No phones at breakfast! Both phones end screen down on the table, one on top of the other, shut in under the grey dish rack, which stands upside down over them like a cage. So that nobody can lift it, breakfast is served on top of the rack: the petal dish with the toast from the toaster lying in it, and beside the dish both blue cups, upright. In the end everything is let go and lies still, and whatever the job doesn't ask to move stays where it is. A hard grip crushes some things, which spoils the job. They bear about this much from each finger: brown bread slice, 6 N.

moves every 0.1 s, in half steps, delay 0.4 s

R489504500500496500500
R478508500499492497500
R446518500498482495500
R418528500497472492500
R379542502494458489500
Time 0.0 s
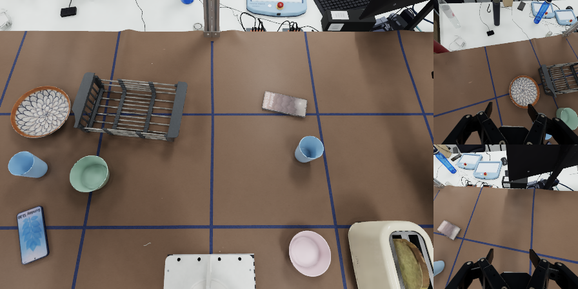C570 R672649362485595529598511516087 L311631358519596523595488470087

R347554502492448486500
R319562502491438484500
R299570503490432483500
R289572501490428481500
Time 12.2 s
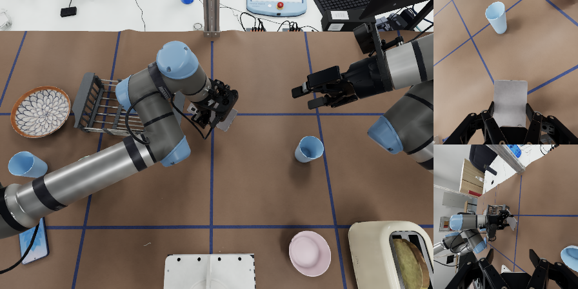C570 R550623324427569503569572506087 L504677343523597508445519419077

R503500499 L504566500497506507490
L503546499
L502532501
L500518500
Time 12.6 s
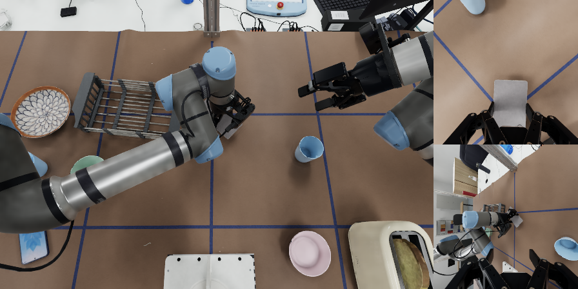C570 R553623324429571500571571500087 L507691343502600501431502428077

L500510500
L500504500
hold
L502500501500500500514
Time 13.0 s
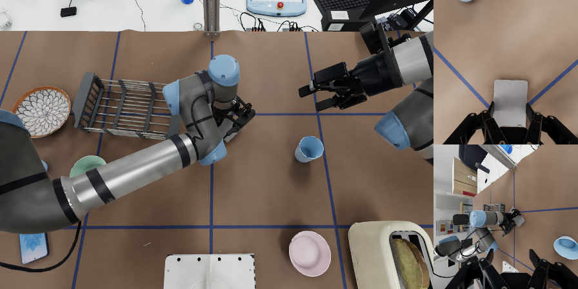C570 R553623324429571500571571500087 L508697343500600500429500429077

L502500501500500500511
L502492501500500500511
L500486500500500500511
L490464494500502500511
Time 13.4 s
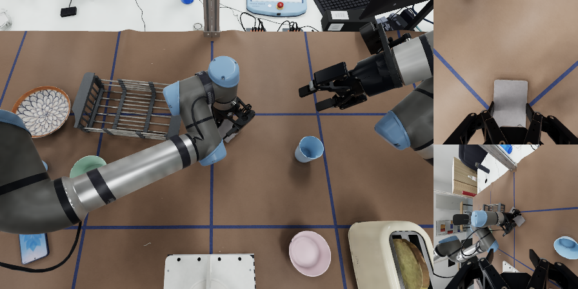C570 R553623324429571500571571500087 L508698343500600500429500429077

L480444490
L453418477499504502500
L431394468
L402374453499506502500
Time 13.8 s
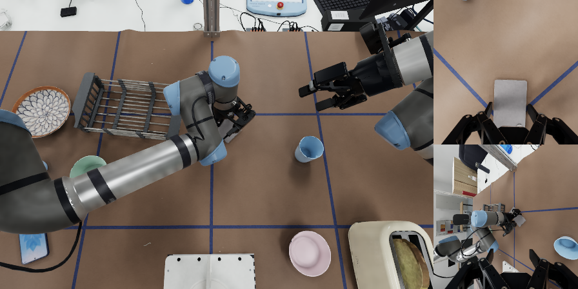C570 R553623324429571500571571500087 L508697343500600500429500429088

L380360440500508500500
L359356427500510500500
L345356420500512500500
L333374411500512500500
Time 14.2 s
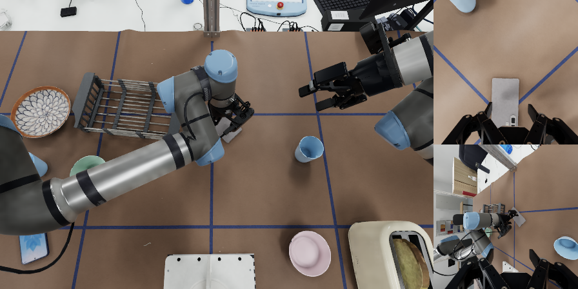C570 R553623324429571500571571500087 L505689340500600500428500431088

L325390405500512500500
L314420399500514500500
L305444395500514500500
L298464390500514500500
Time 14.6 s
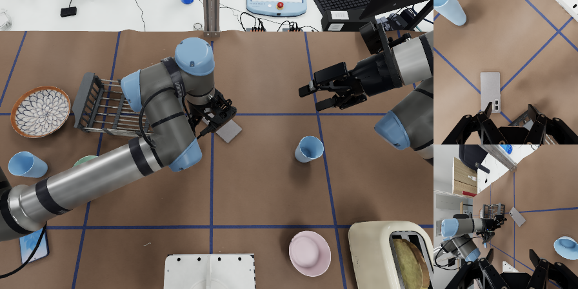C570 R553623324429571500571571500087 L490672332500600500425500434088

L293478386500514500500
L291486386500514500500
L289492385500516500500
L292494384500516500500
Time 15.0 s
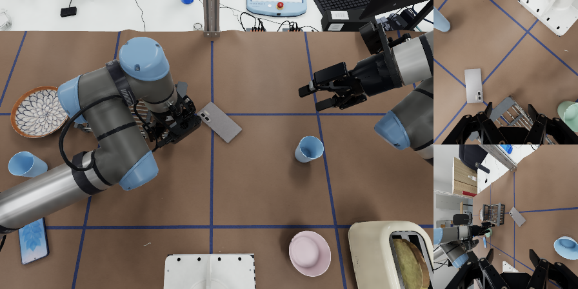C570 R553623324429571500571571500087 L468661320500600500421500438088

L293494382500516500500
L293496382500516500500
L293494382500516500500
L293496382500516500500
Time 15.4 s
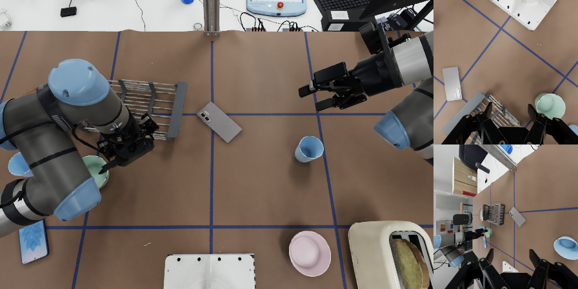C570 R553623324429571500571571500087 L444660307500600500418500443088

L295500383500516500500
L298514384500516500500
L304526386500516500500
L311550391500516500500
